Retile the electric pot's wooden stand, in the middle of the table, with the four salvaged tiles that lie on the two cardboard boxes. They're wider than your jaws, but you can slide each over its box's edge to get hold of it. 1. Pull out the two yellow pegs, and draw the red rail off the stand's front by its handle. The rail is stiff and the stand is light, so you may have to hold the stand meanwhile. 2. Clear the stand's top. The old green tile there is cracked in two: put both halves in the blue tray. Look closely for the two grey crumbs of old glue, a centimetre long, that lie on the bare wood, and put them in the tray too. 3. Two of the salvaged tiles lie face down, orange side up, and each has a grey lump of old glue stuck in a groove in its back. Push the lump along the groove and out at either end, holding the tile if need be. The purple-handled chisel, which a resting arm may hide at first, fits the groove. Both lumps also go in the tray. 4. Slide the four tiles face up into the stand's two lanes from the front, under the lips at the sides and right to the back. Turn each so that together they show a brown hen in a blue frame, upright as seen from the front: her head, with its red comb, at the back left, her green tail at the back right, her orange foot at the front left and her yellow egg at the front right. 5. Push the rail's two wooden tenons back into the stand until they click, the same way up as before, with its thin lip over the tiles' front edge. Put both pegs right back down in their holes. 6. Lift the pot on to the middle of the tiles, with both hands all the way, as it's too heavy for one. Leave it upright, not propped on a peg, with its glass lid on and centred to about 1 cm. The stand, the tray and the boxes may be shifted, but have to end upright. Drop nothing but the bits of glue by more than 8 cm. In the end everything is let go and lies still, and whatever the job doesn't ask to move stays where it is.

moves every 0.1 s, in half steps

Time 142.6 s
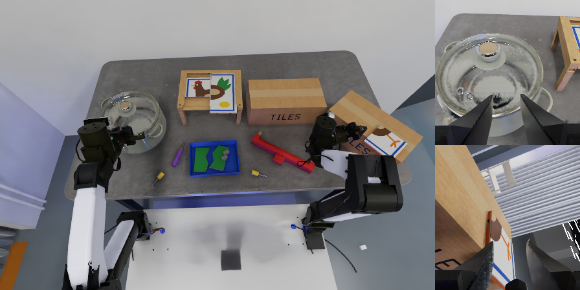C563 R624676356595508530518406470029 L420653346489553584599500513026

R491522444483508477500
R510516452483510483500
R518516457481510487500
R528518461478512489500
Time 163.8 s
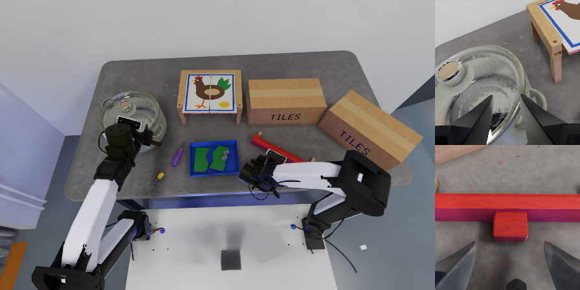C563 R552708339539565565585502447064 L429662354496548587596525490026

L443450441488456447500
L456458456494464462500
L466462466497472472500
L481478481501484484500
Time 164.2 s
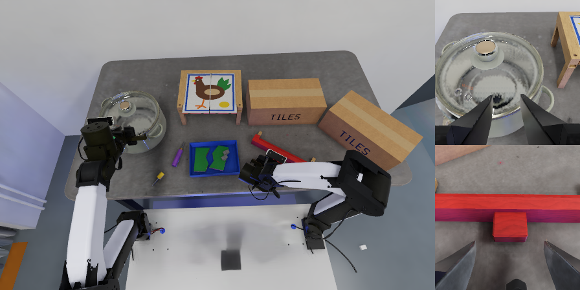C563 R552707339539565565585502447064 L420655347489554583599502512026

L494488492502494494500
L500492498
L500492498
L500490498
L500490500
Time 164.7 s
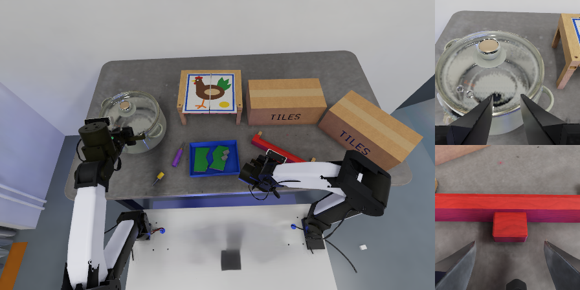C563 R552708339539565565585501447064 L420654347488554583599501513026

L500492500
L500494500
hold
hold
